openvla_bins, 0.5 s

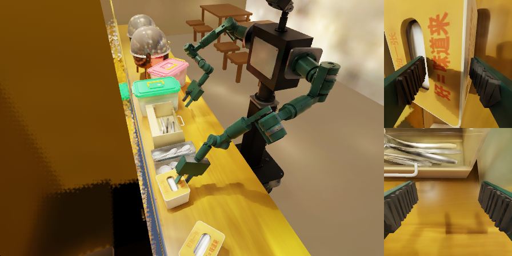R -48 -188 1607, -59 72 37, -29 -62 73, 71. L -53 275 1117, -48 74 46, 81 17 57, 53. Camera 1012, 0 -77 -63

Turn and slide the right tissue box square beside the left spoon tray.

128 128 128 128 128 128 229 124 127 127 129 138 136 153
